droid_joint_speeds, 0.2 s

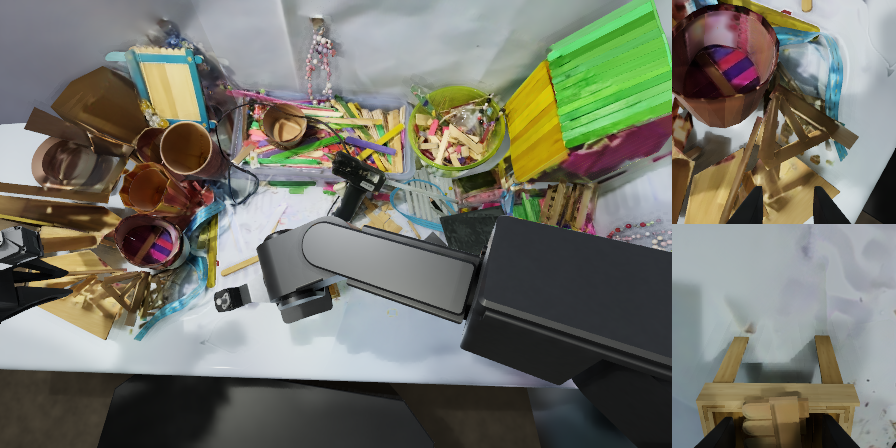R joints -75 19 104 -93 -61 37 68, 359 -32 75, -1 0 -100, 89 45 -1, 36. L joints 81 -74 -98 128 77 -2 -58, 305 245 193, 19 -29 -94, -84 -54 0, 22. Camera 314 -85 603, 27 3 -96, 15 -99 1

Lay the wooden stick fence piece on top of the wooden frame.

[-0.07, 0.02, -0.02, -0.07, -0.11, 0.00, 0.06, 0.62, 0.00, 0.00, 0.00, 0.00, 0.00, 0.00, 0.00, 0.78]
